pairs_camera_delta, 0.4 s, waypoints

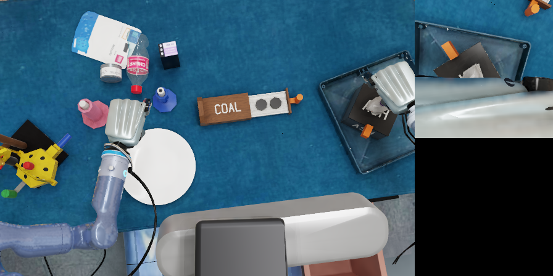R 408 -104 971, -7 18 98, -54 -83 12, 33, tips -33 82 131, -32 137 132, -28 83 92, -42 84 79, -72 97 92. L -154 -35 990, 31 6 95, 18 -98 0, 35, tips 17 79 125, 15 136 127, 15 85 84, 29 85 71, 58 99 87. Camera 1121, 0 -16 -99

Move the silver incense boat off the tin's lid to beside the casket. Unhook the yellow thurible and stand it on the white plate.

R: position x=+36 y=+2 z=+6 rotation rx=+1.4 ry=+2.9 rz=-6.3 grip=+7 thumb thumb_x=+0 thumb_y=+0 thumb_z=+0 index index_x=+0 index_y=+0 index_z=+0 | L: position x=-38 y=+36 z=-25 rotation rx=+4.6 ry=+6.3 rz=-9.9 grip=+7 thumb thumb_x=+0 thumb_y=+0 thumb_z=+0 index index_x=+0 index_y=-1 index_z=+0
